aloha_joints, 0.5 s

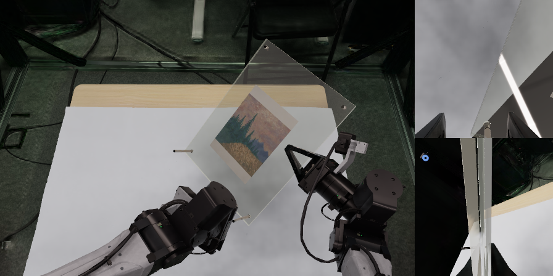R joints -17 63 26 29 -55 42, 328 -184 225, 78 62 -8, 37 -55 -75, 5. L joints -54 78 52 -26 -4 -111, 223 -52 127, 42 -46 -78, 72 -36 59, 49. Camera -4 -15 849, 50 1 -86, 0 -100 -1
[-0.941, 1.356, 0.901, -0.450, -0.068, -1.942, 0.50, -0.290, 1.098, 0.451, 0.510, -0.954, 0.736, 0.05]

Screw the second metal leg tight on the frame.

[-0.942, 1.346, 0.899, -0.446, -0.054, -1.944, 0.50, -0.290, 1.098, 0.451, 0.510, -0.954, 0.736, 0.00]
